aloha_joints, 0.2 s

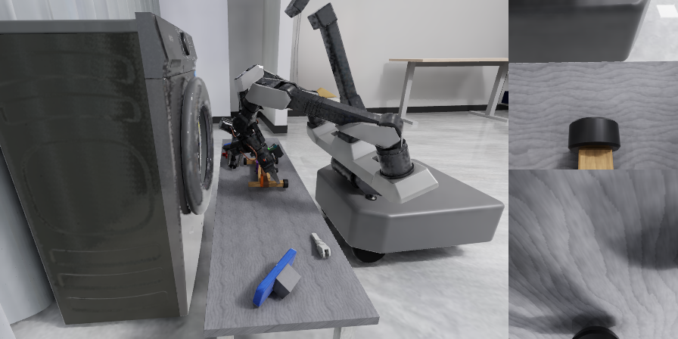R joints 12 133 -59 -31 30 127, 394 -153 324, 25 62 -75, -93 37 0, 33. L joints -38 146 -109 60 -2 147, 245 86 340, -48 7 -87, 9 100 2, 17. Camera 451 1023 770, -12 -92 -37, -99 13 -1
[-0.670, 2.543, -1.906, 1.043, -0.028, 2.572, 0.19, 0.207, 2.317, -1.025, -0.541, 0.520, 2.225, 0.37]

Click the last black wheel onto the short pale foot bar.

[-0.665, 2.536, -1.881, 1.016, -0.039, 2.586, 0.00, 0.207, 2.295, -1.015, -0.531, 0.519, 2.225, 0.00]
